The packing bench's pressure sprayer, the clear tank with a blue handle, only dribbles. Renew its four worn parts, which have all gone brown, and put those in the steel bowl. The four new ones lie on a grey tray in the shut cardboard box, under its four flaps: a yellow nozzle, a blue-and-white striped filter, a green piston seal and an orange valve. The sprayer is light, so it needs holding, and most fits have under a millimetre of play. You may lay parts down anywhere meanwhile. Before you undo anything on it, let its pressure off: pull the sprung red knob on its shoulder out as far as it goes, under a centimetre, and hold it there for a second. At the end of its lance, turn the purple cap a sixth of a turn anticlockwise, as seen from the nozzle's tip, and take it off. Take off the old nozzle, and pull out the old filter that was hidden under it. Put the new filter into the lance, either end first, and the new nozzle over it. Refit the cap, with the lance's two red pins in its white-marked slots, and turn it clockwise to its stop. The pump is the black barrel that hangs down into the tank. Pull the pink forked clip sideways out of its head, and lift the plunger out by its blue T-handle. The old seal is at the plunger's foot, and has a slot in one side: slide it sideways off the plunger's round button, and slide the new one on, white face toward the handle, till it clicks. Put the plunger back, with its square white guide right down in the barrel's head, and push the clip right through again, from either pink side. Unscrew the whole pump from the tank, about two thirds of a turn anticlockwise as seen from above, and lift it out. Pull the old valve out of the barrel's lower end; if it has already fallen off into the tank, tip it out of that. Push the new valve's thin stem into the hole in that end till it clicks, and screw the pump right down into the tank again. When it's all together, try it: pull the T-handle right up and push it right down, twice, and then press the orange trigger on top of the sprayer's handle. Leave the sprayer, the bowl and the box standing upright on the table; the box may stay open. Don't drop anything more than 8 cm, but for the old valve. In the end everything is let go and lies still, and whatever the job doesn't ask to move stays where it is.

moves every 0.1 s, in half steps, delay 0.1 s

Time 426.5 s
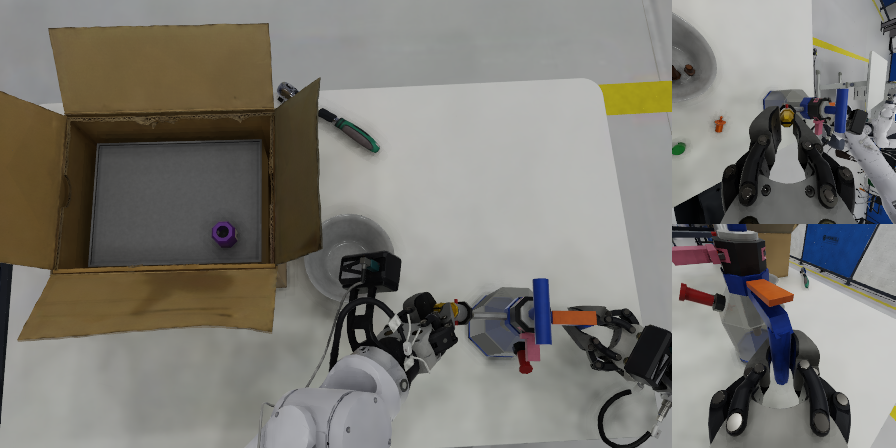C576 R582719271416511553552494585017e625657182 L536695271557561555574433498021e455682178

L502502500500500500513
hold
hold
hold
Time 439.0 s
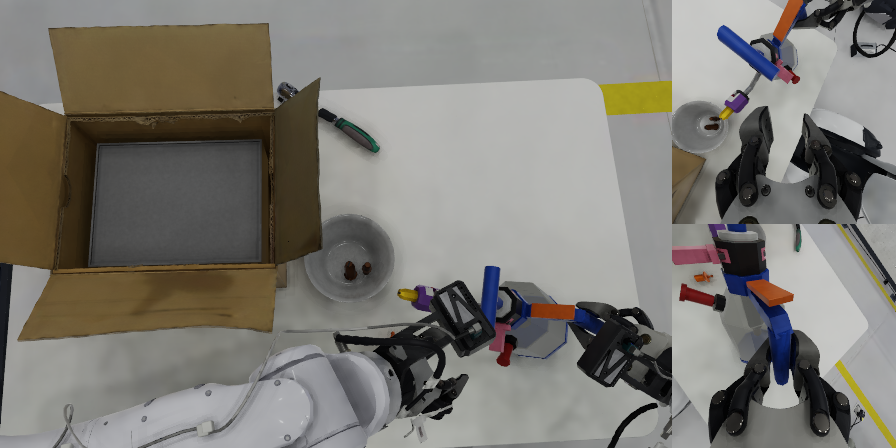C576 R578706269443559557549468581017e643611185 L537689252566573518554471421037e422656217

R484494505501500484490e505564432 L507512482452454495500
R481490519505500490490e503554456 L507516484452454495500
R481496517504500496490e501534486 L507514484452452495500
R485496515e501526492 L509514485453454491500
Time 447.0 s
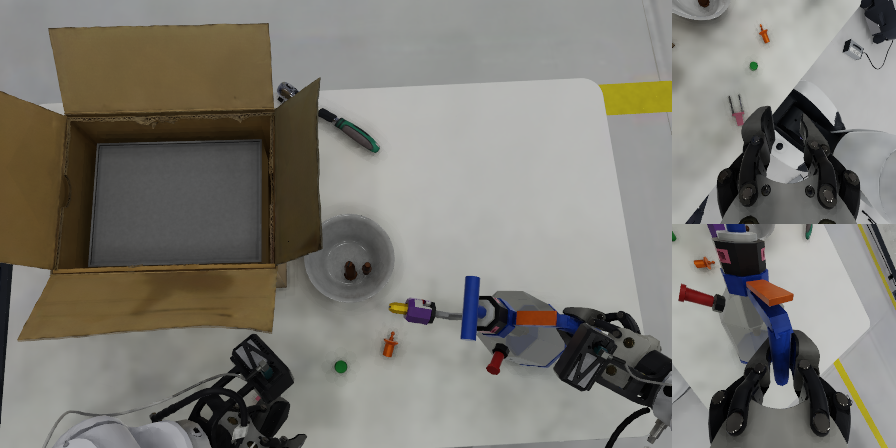C576 R576707269447563557547465581017e643612185 L493694236566574512565452441036e390644184

L574424587488486495500
L584442590482484499500
L590458590478484503500
L598484585470484504500
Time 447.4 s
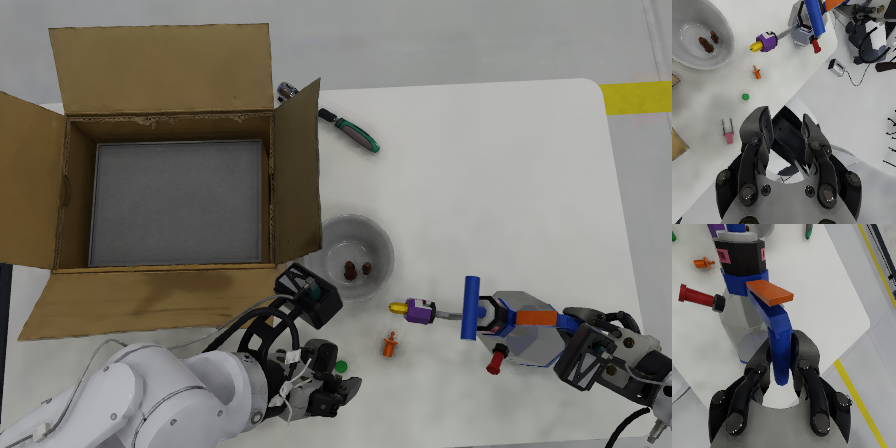C576 R576707269447563557547465581017e643612185 L513682256565576509571444458038e410654207

L601500579464482506500
L604526567458480503500
L608540557454480501500
L585546540460484501500
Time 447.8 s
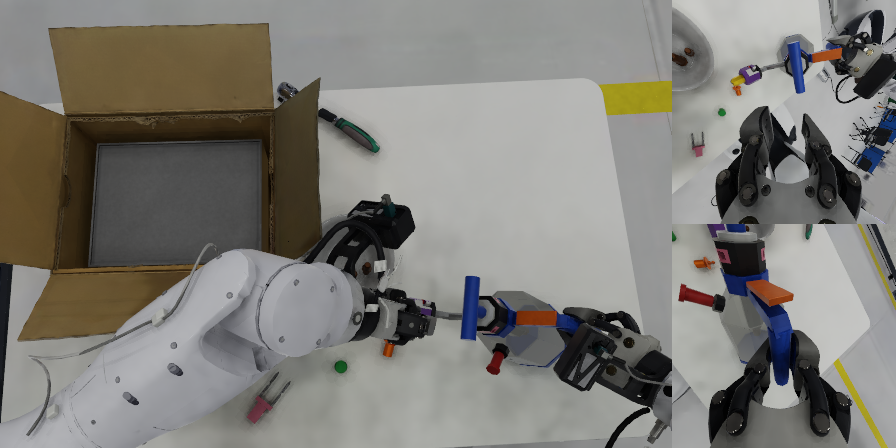C576 R576707269447563557547465581017e643612185 L532685267564577496575437482038e429654221

L562536528470488502500
L527522516484492501500
L510508507494496502500
Le496492506
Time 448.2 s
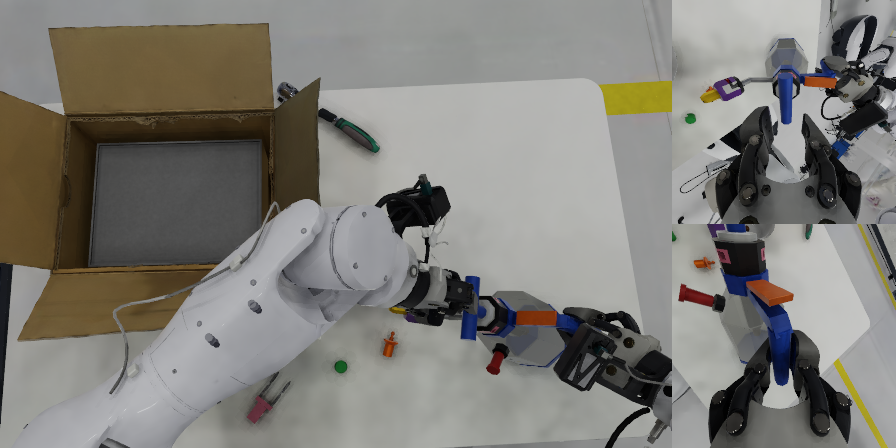C576 R576707269447563557547465581017e643612185 L540690270563577489577436494038e442653226

Le494492506
hold
L496502502
hold
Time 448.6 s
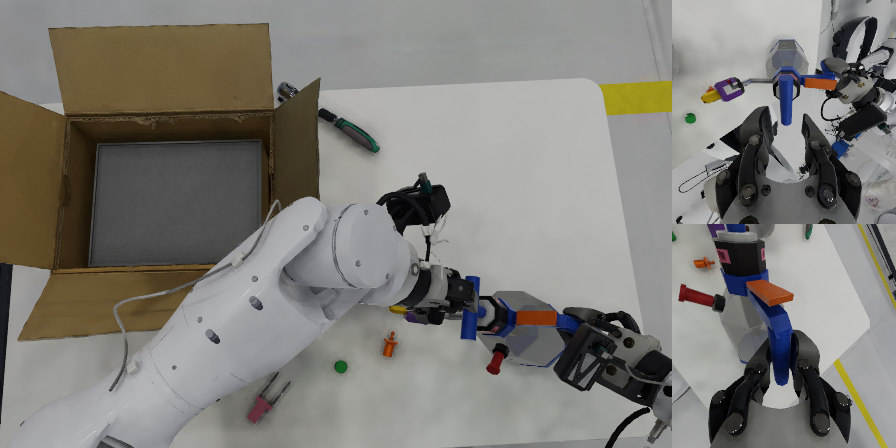C576 R576707269447563557547465581017e643612185 L540690270563577489577436494038e442652227

hold
hold
hold
hold
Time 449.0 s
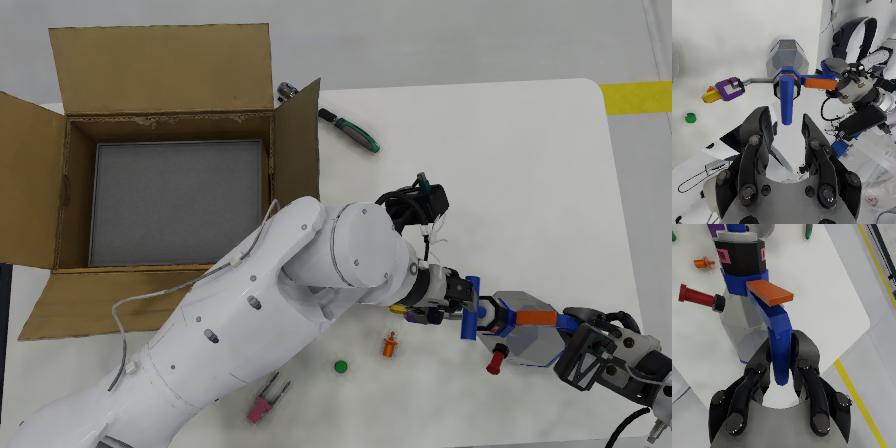C576 R576707269447563557547465581017e643612185 L540690270563577489577436495038e442653226

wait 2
L514516499500502498500
L530534496
L539546491500502500493
L537546492500502500493
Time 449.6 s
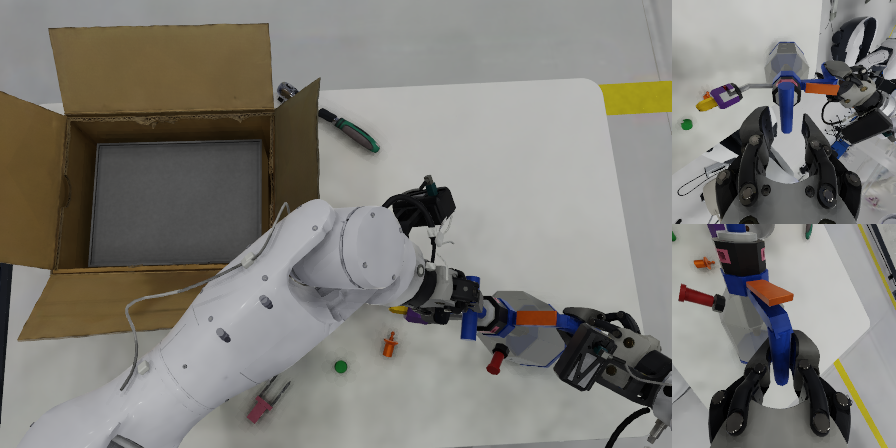C576 R576707269447563557547465581017e643612185 L544695270564576489576435494036e445654226

L520528495500502500464
L506512496500500500468
L502502500500500500481
L502502500500500500483
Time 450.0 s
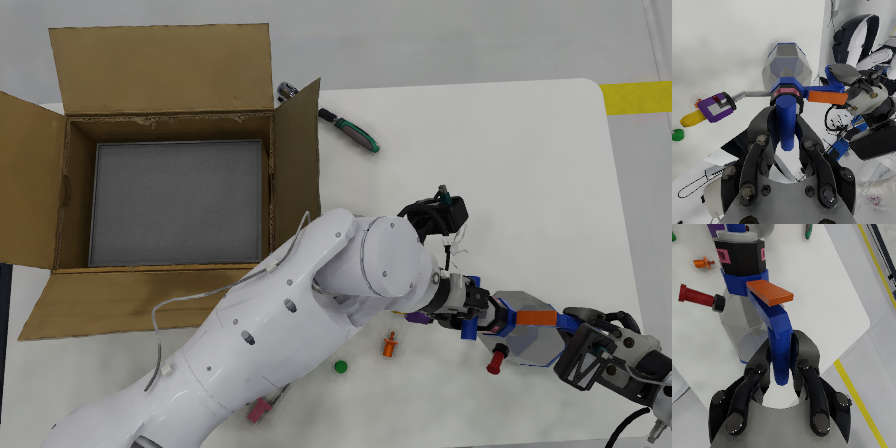C576 R577707269447563557547465581017e643612185 L547699270564576489576435493019e447655226

L500502500500500500482
L500500500500500500482
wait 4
L482480503
L466460506
L453442509
R504500502 L453438511
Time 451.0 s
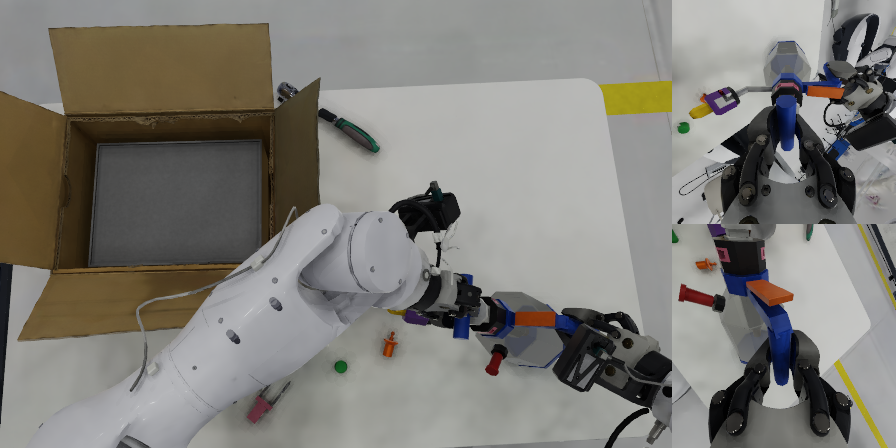C576 R576706269447563557547465581017e643612185 L541693270563576489576436494019e443653226

L453436509
L453436509
L457438509e453462513
L461442507e455458513
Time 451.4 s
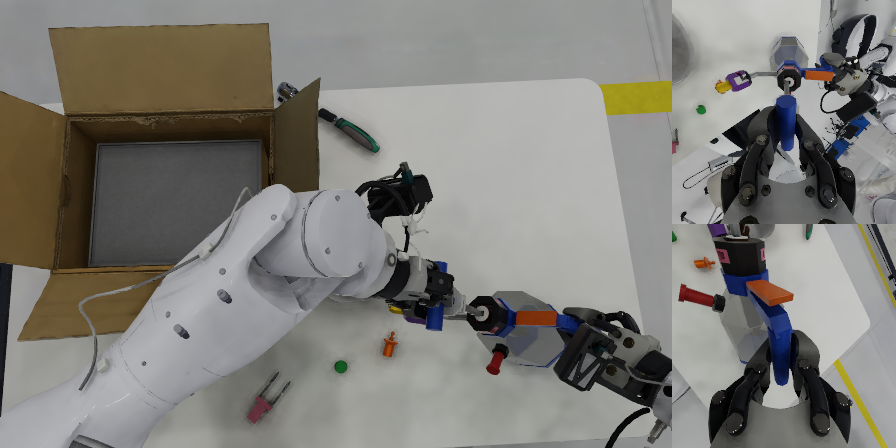C576 R576707269447563557547465581017e643612185 L532681272564576488576435494019e436649228

L476468504
L492488499
L500496496
L500496498
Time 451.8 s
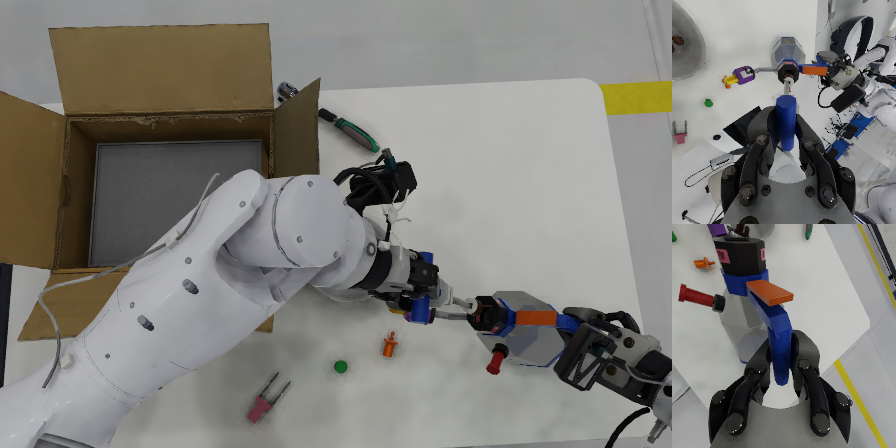C576 R576706269447563557547465581017e643612185 L529677272564576489576435493019e432645229

hold
hold
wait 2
R510496501503500508490 L467494488504504496490
R520490503507502518490 L434488475509508493490
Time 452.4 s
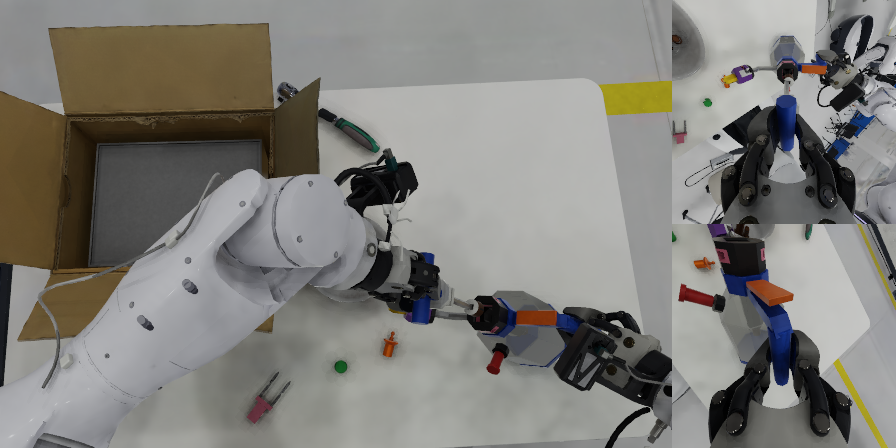C576 R577705270444558559548465580017e643612185 L525676271565575489575434490019e426646226

R536504504506504528490 L406486468509506489490
R544516505504504536490 L403482459507506486490
R546528505503506538490 L399482457505504484490e395492429
R542532507503506538490 L399482457503502482490e399484423
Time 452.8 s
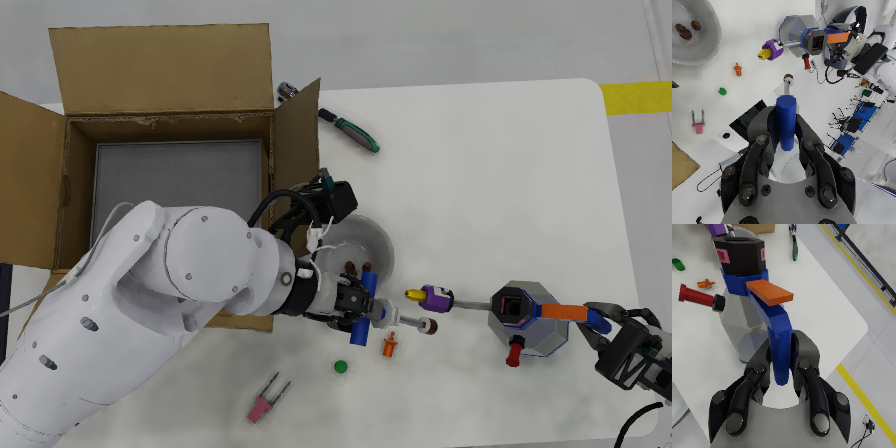C576 R584705272434542562557473578017e642617185 L508673264571569489568428485019e411646216

R538540507503506540490 L397486459499496482490
R538544509505506540490 L399484457495494482490
R536550506505506538490 L401482457492490477490
R532550508506506536490 L401482455488486475490
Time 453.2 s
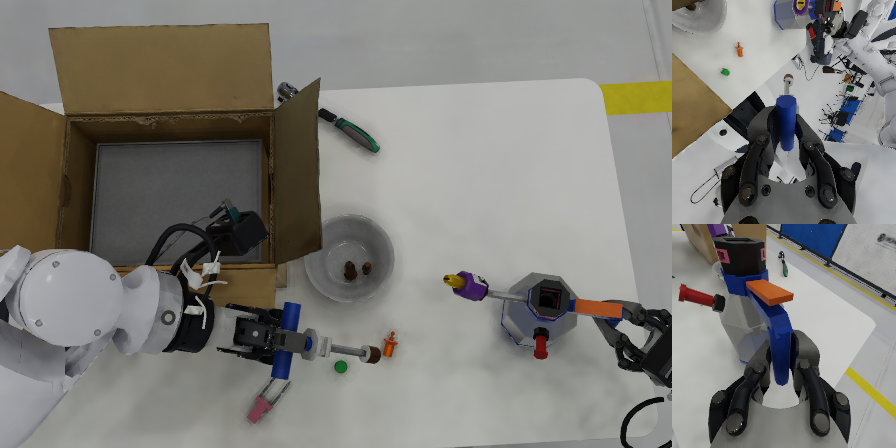C576 R593713273427517566565489575017e637635186 L485669254582556490555417491019e392641194

R518538507504504524490 L401486455480480471490
R506530504503502512490 L401484455474478464490
R498518500502500506490 L424490469472484466490
R496518500 L445494482474490470490
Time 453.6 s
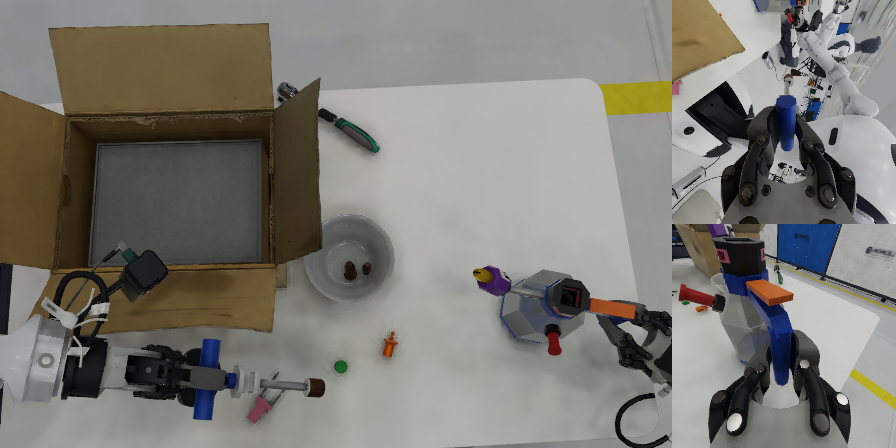C576 R595718274427510567567493574017e633645188 L469665246593535492536407510019e384636180

R494510498498500502528 L472498492485496483490
R494506498498500502528 L486506501
R496506496498498502523
R498508494498498500506
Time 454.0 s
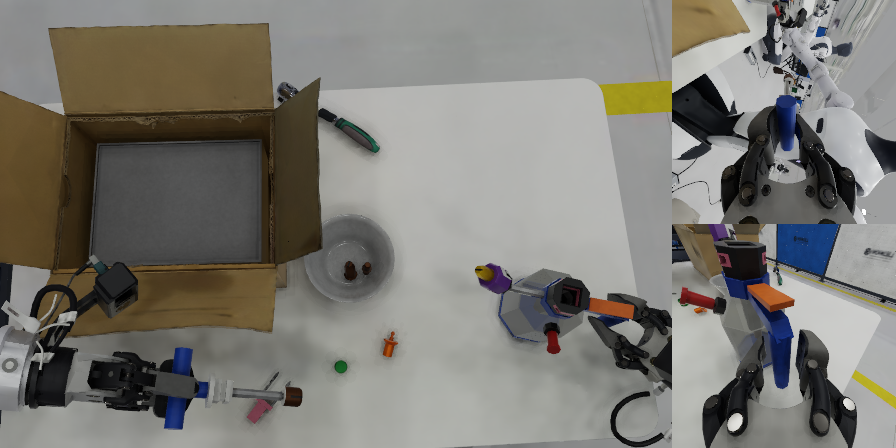C576 R595718275427509568567494574043e632647188 L466665245596527492528406517019e383635177

R496508494
R496508494
R498506494
R522500473
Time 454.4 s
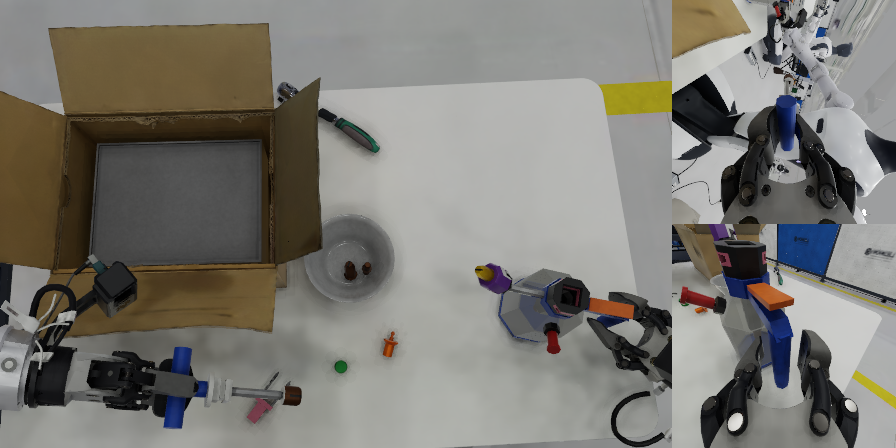C576 R595719274426508567567494574044e633646187 L466665245596527492528406517019e383634177

R545496451
R541478431507486488500 Le496488502
R521462421513472481500 Le496486502
R483436419522462477500
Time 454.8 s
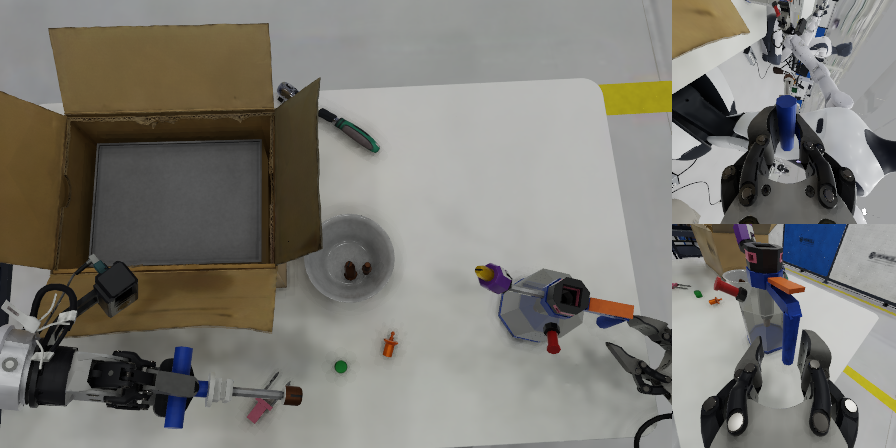C576 R600714263421510560559486580044e636639185 L466665245596527492529406517019e383634177

R458426415526458474500
R423426431527462480500
R401434449527470484500
R380440468529476490500
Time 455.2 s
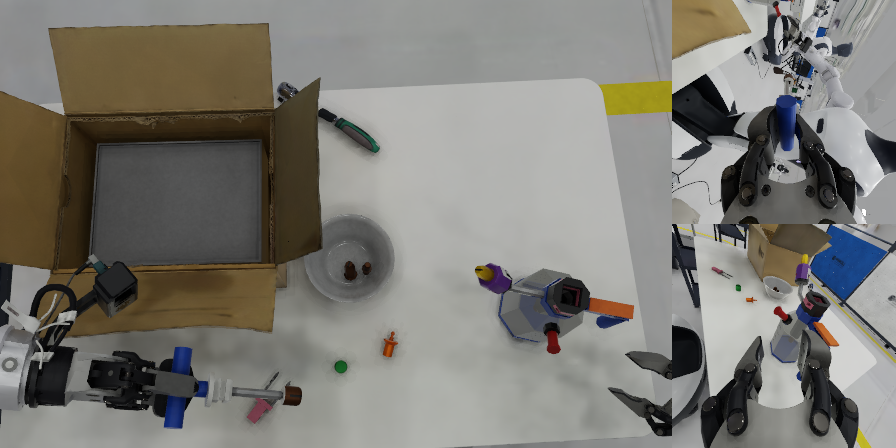C576 R586701249410513541533461586044e641624184 L466665245596527492528406517019e383633177

R373444479530480494500
R366448489530484498500
R364450497530486502500
R364452501532488504500
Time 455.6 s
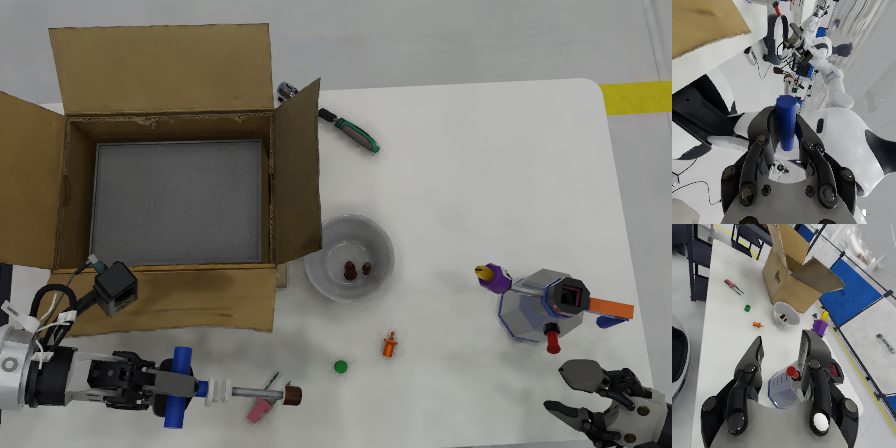C576 R557691246406509532521440578044e641624185 L466665245596527492528406517019e382633177

R363454505534490506500
R363454505536490508500e476586492 Le496488502
R361454505537490511500e466602494 Le496488502
R364456501541490515500
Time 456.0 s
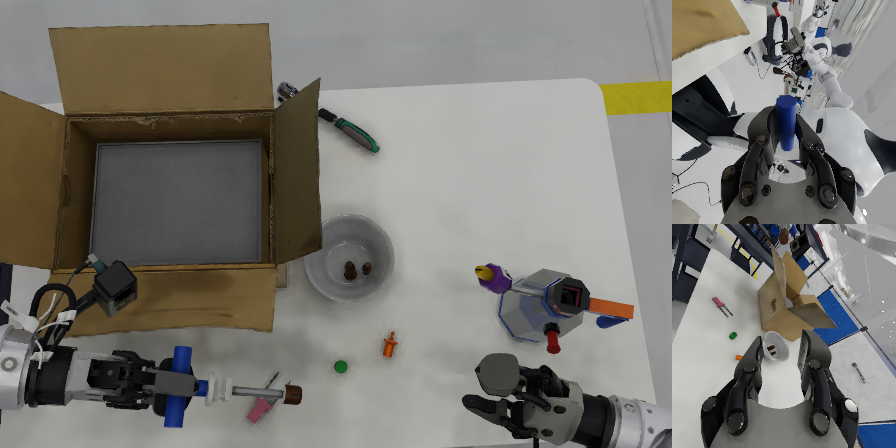C576 R530684247403498525518423561044e636638186 L466665245596527492528406517019e382632177

R362454497543488517500
R366450495547486519500
R370450491551484521500
R398458491543486519500
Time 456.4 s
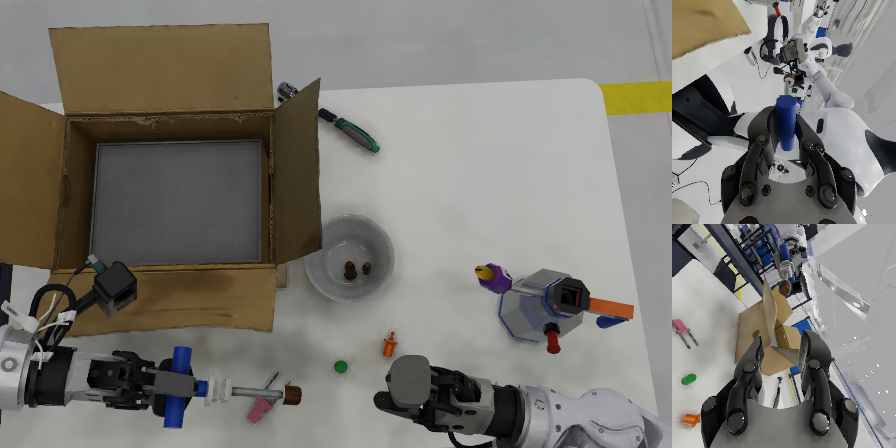C576 R507676245403482513522410537044e626654188 L466665245596527492529406517019e382632177

R422466491533488514500
R462484495518494507500
R486492501506498502500
hold
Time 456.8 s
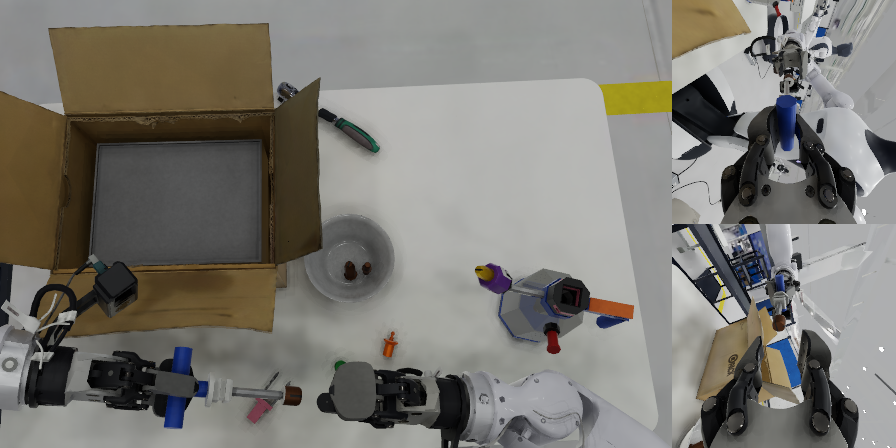C576 R498672244404474505526407525044e618662193 L466665245596527492528406517019e382632177

hold
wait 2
R484498499500500502494
R468496498500502504494
R458492497498502506490
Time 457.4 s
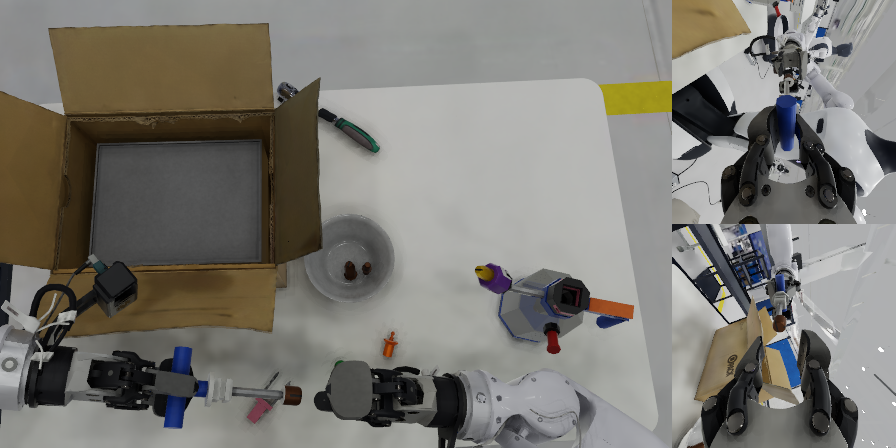C576 R495672244404473506527407525039e616664193 L466665245596527492528406517019e382632177

R460492497498502506493
R476494498500502504464
R490498499500500502467
R500500502500500500480
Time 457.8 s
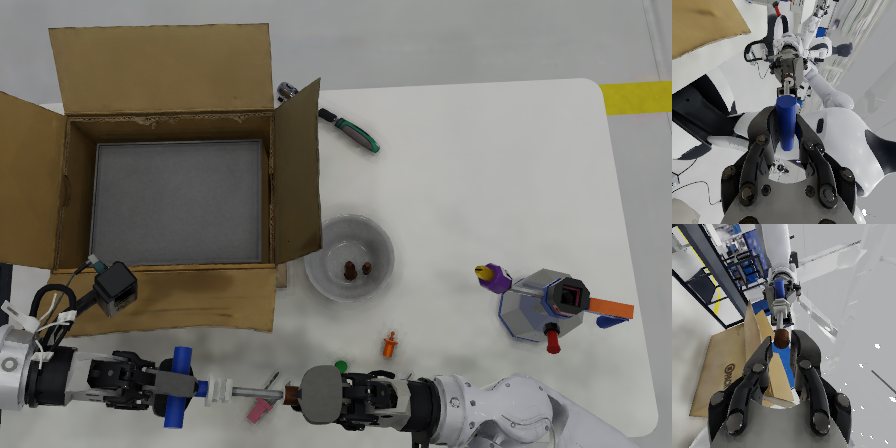C576 R490671243405471507530408525018e612666194 L466665245596527492528406517019e382632177

R500500500500500500483
R500500500500500500483
R500500500500500500483
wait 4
R504490502
R506480502
R508472503
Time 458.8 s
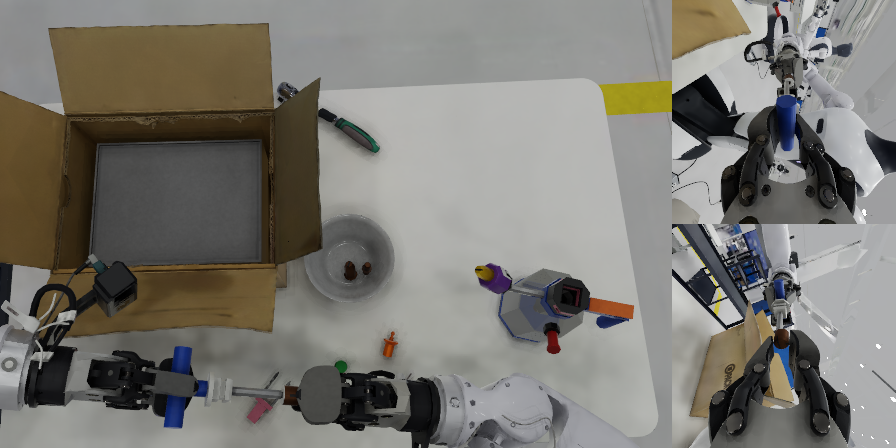C576 R490669243405471507530408526018e613666194 L466665245596527492528406517019e382631177

R510472503
R506482502
R504494502
hold
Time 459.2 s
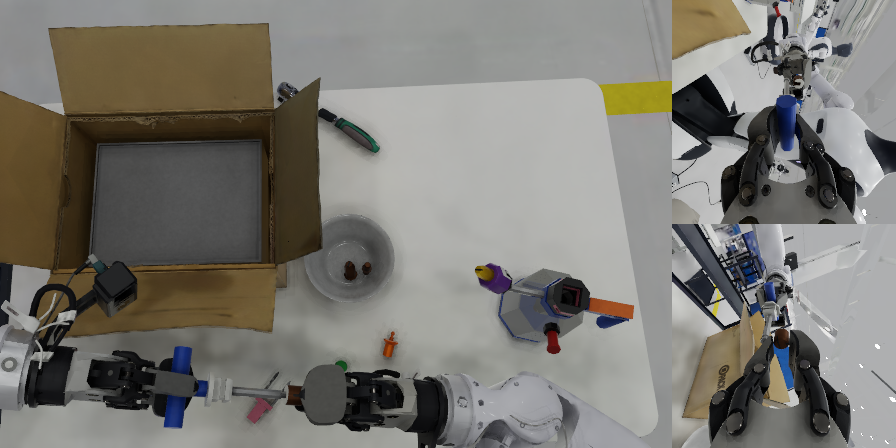C576 R491666243405471507530408525018e615664193 L466665245596527492528406517019e382631177

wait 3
R524506504496502500490
R546514505492502501490
R549522523464512504490
R541528543437520506490
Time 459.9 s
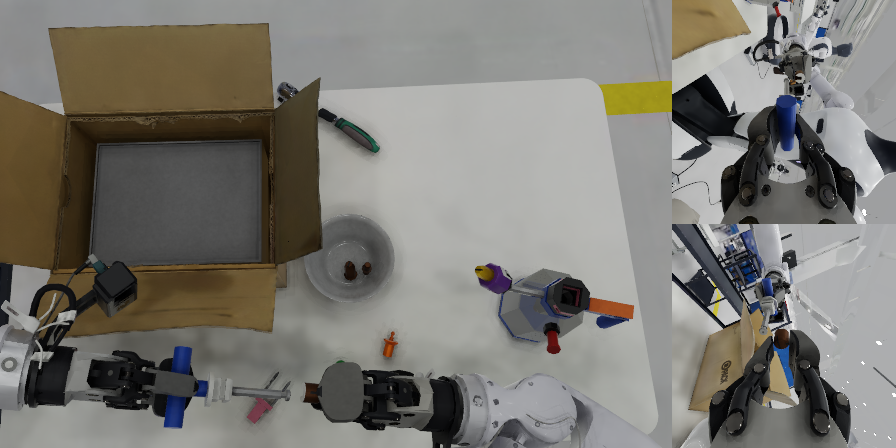C576 R498668247405470514533412535018e618662191 L466665245596527492528406517019e382631177

R539528541431522505490
R541530541431520505490
R547534539431520505490
R551540542434522504490
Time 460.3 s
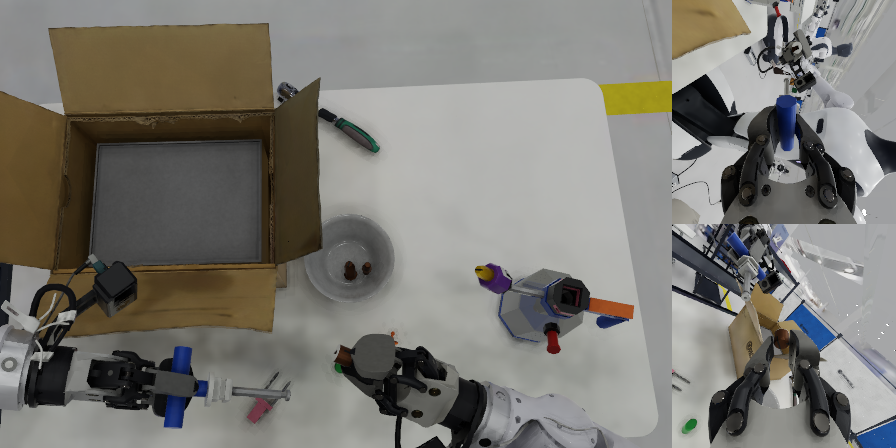C576 R508675258412483544546445570018e623659184 L466665245596527492528406517019e382631177

R553548542434522502490
R553556542434522500490e516484473
R547566543434522496490e507494480
R539570547434524492490
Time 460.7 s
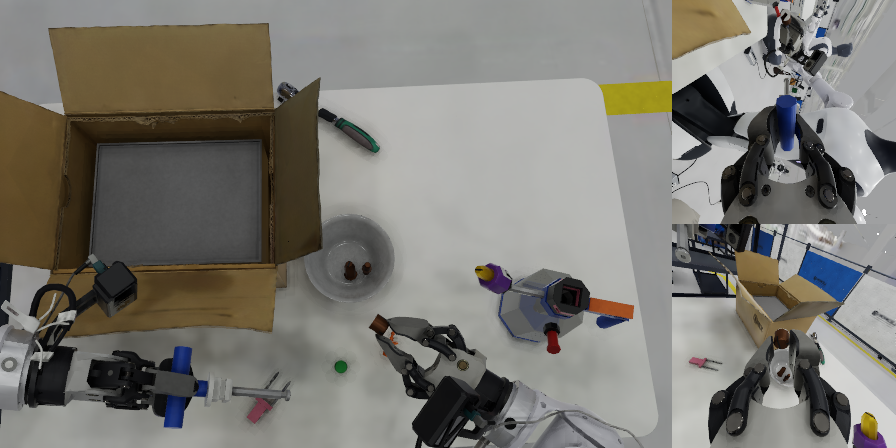C576 R517686266420507559557477579018e625657181 L466665245596527492528406517019e382631177

R523576550437526488490
R508578553439526486490
R490582559441528484490
R478584565441528480490
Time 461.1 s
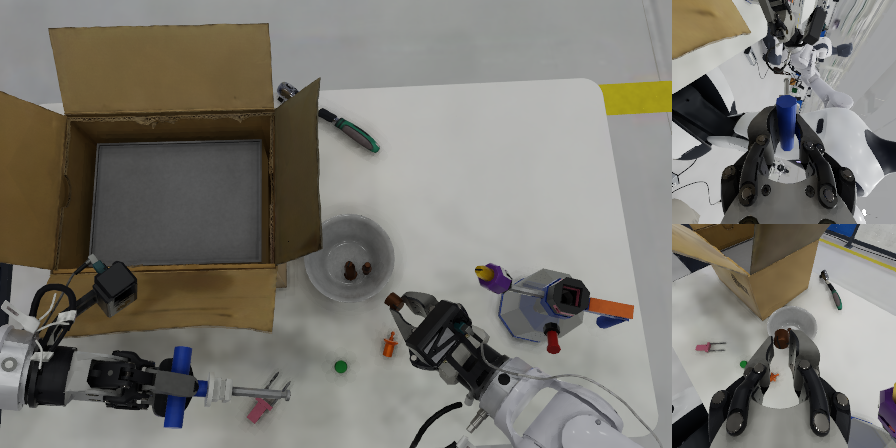C576 R521705276436545562571505570018e618662186 L466665245596527492528406517019e382631177

R453586565443530476490
R439586570446532474490
R432576564455526479490
R436568560465520484490
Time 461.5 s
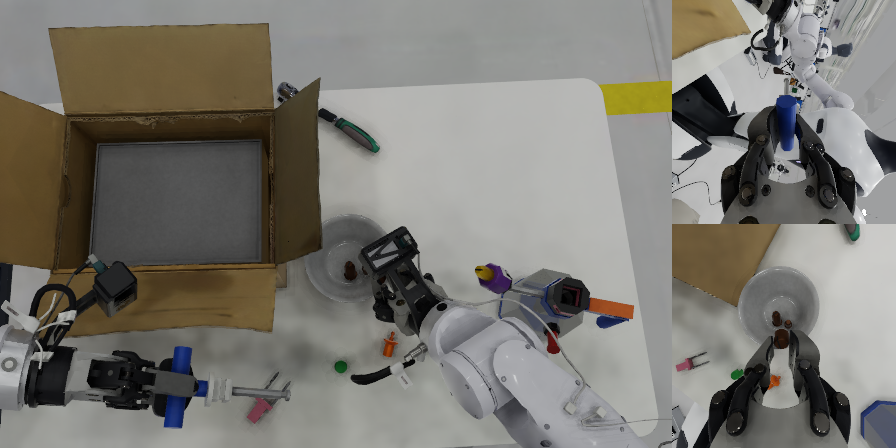C576 R514725288460578549586515548017e598671201 L466665245596527492528406517019e382631177

R451560547481512491490
R461550537494504496490
R481532517500500498514
R496518500498500498512
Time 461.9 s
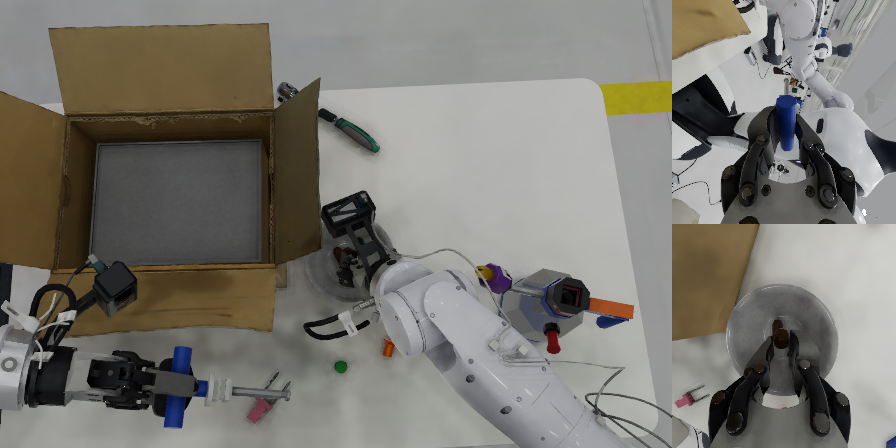C576 R507735295466583544590514542018e583672211 L466665245596527492528406517019e382631177

R496500500500498500510
R496498500
Re492504493
Re492504493
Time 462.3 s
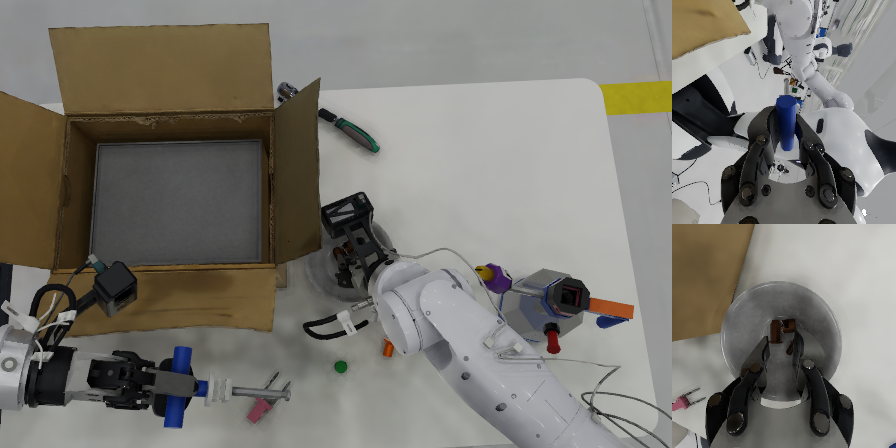C576 R507735295466583544589514543028e582672211 L466665245596527492528406517019e382631177

R496502498
hold
hold
hold
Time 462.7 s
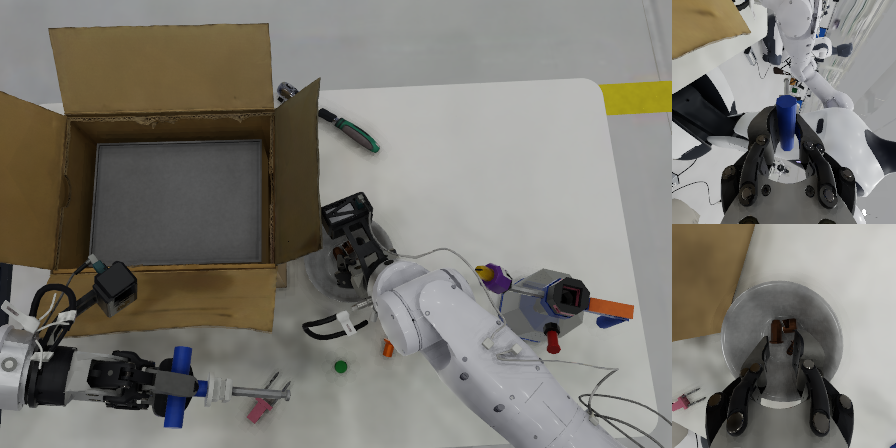C576 R506735295466583544589514543028e582672211 L466665245596527492528406517019e382631177

hold
hold
hold
R515468481
R529434464500500502500
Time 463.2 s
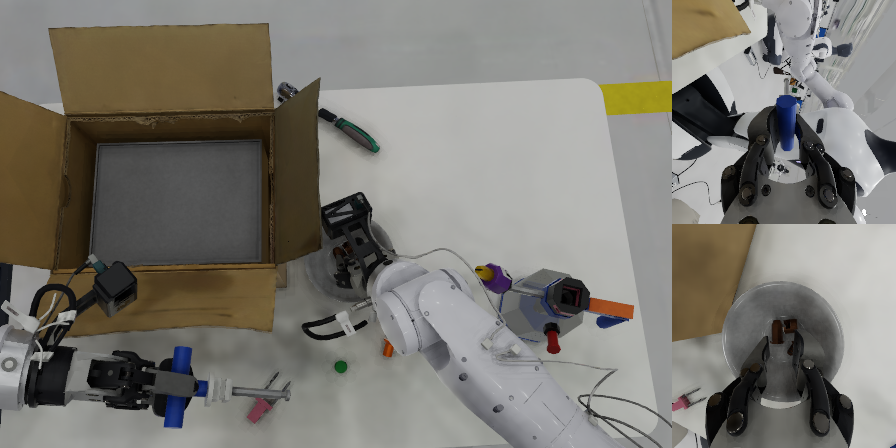C576 R507733293466584543589514543028e585672209 L466665245596527492528406517019e382631177

R534424446503494516500
R535434432502488526500
R524478411499488514505
R509508402498488502505
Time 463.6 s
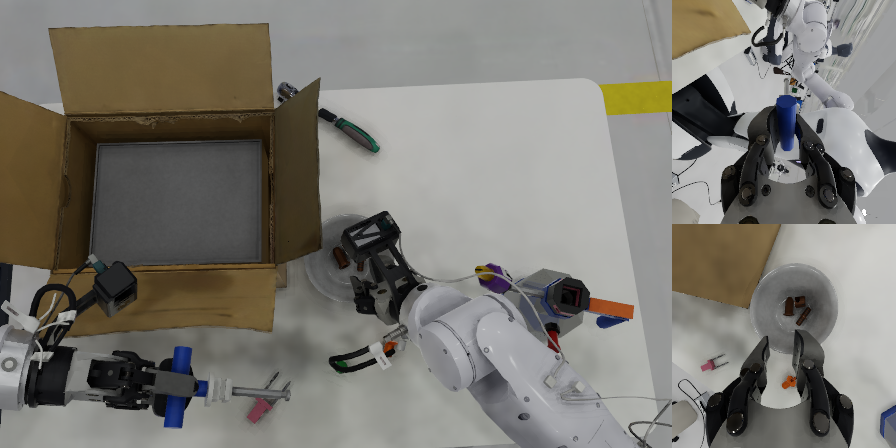C576 R512721281454578542584524548030e595673201 L466665245596527492528406517019e382631177

R480538386493478480507
R472554384491470461500
R464536403489458457500
R471514426491448457500e462492562
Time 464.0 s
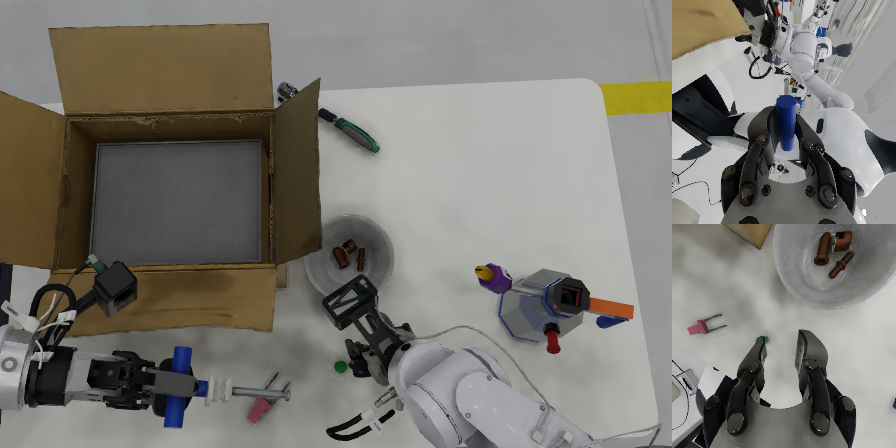C576 R508730256468592524573508567036e596672202 L466665245596527492528406517019e382631177

R487492459496452466500
R492484469496456474500
R497488488499476486500
R496494500500494496500e501490520
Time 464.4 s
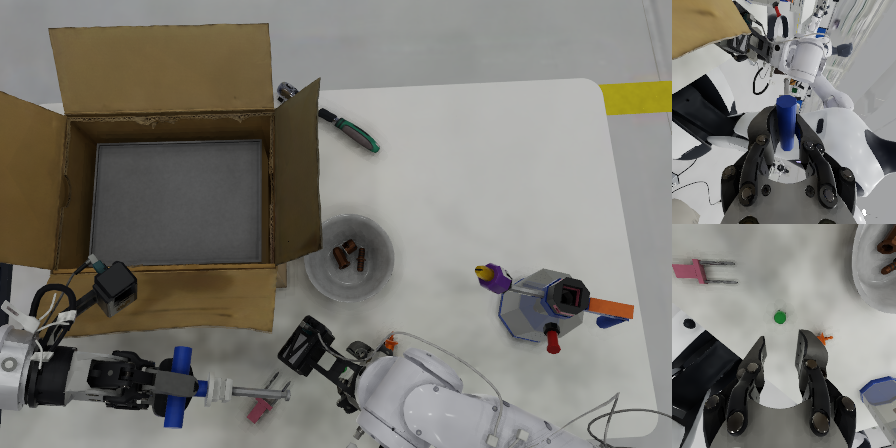C576 R507728251478596515556500583036e592671209 L466665245596527492528406517019e382631177

Re505492510
R502500504
hold
hold
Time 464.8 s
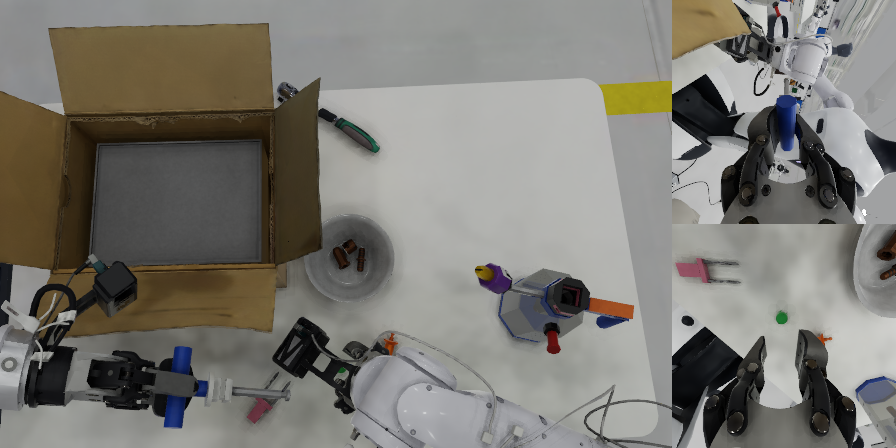C576 R506728251478596515556500583036e591670211 L466665245596527492528406517019e382631177

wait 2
R492528505
R481554509
R482562507500498500494
R482554503498498500494e482502507
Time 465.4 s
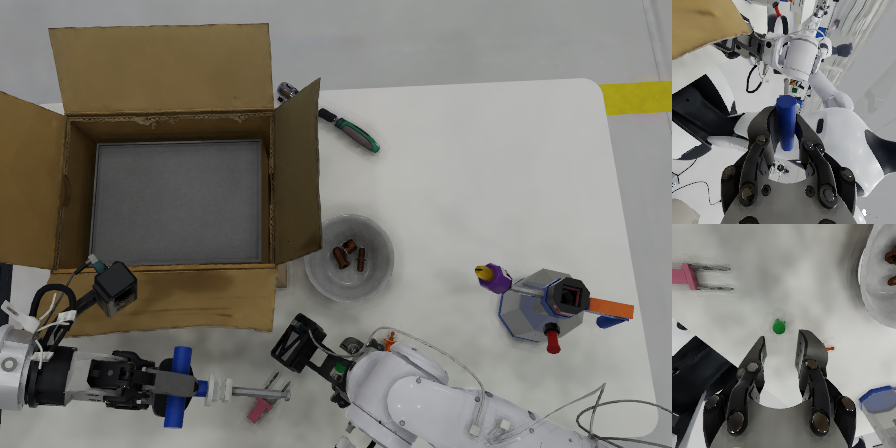C576 R504736253478596516556499583035e590670211 L466665245596527492528406517019e382631177

R492532501498500500465e491498509
R496508502500500500468
R496498502502500500481
R498498500500500500483
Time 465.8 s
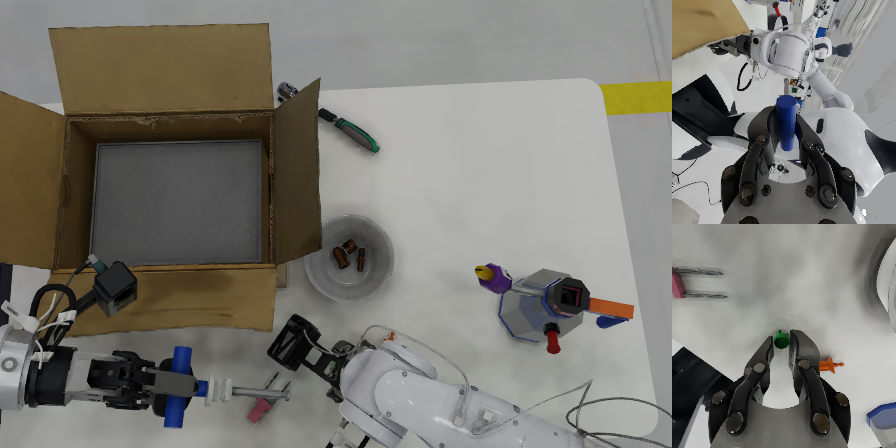C576 R503740253478596515556500583018e588671212 L466665245596527492528406517019e382631177

R498498500500500500483
R496498500500500500483
hold
hold
hold
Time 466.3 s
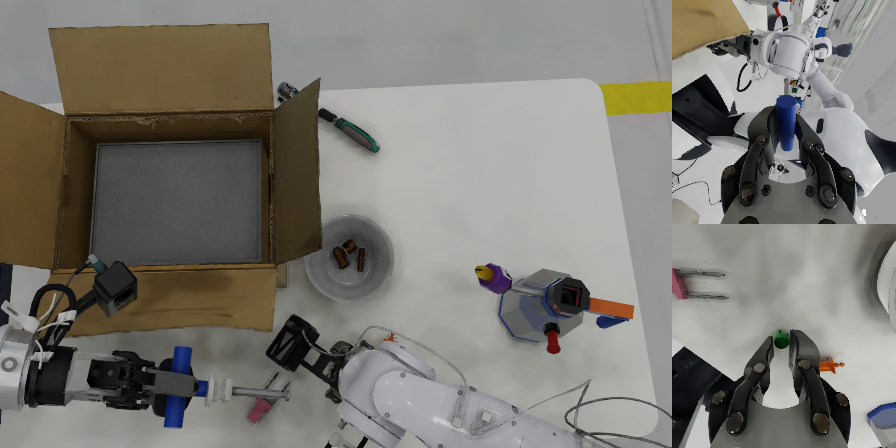C576 R503740253478596515556500583018e588670212 L466665245596527492528406517019e382631177

hold
R500470500
R500442500
R496434504507494517490
R498448504512490527490
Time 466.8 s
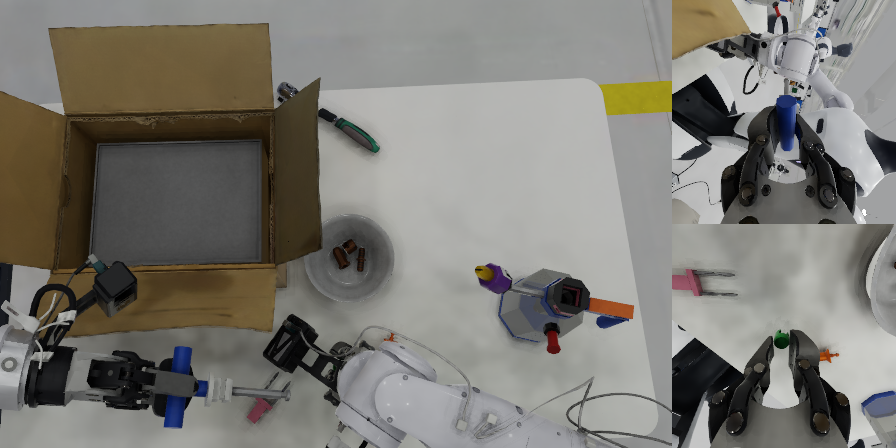C576 R501730254471594517554501584018e594669210 L466665245596527492528406517019e382631177

R506472496517486541490e591484460
R503482492522482554490e604480441
R513486489524482554490
R511482485522484554490
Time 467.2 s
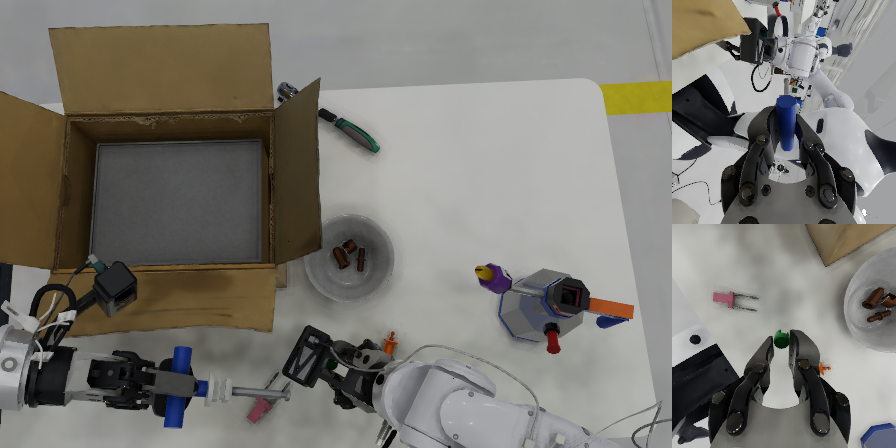C576 R499724253439575525542504590017e607666204 L466665245596527492528406517019e382631177

R509470483522484554490
R507460482522484554490
R505446480525484552490
R503434478525484552490
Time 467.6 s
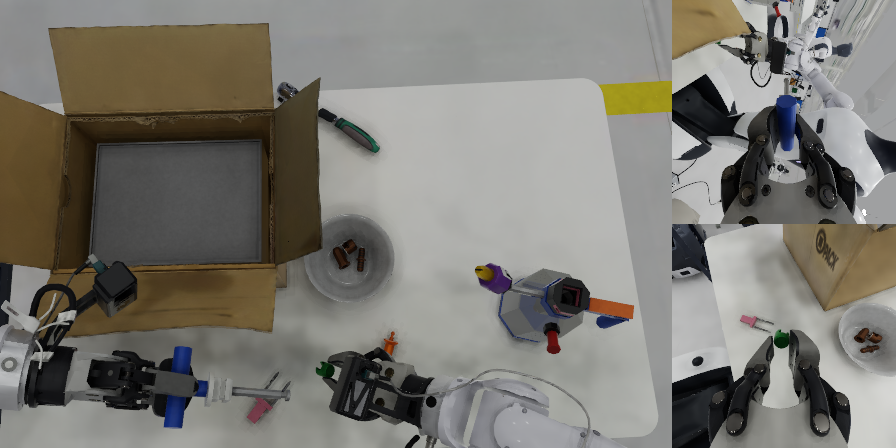C576 R498713250412538526529501596017e617662195 L466665245596527492528406517019e382631177

R500420476524484554490
R497414478524484554490
R493412480526484556490
R489414481526484556490e464530500
